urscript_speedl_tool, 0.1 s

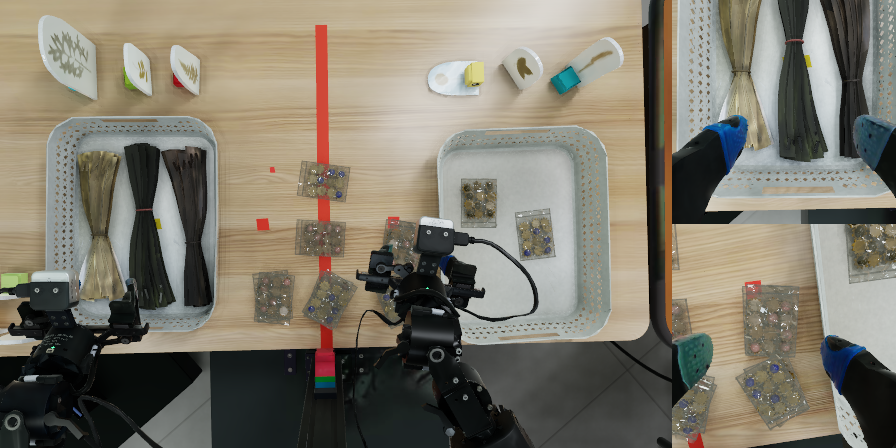R 127 740 -44, 7 90 43, 99 -1 -14, 69. L -306 702 -84, 0 82 57, 100 -1 0, 69. Camera 855, 1 100 0, 100 -1 0

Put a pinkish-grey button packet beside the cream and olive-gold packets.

speedl(in_tool([-0.033, -0.009, 0.060, -0.03, 0.00, 0.01]), a=5) # right
rq_move(68) # right
speedl(in_tool([0.000, 0.000, 0.000, 0.00, 0.00, 0.00]), a=5) # left
rq_move(68) # left
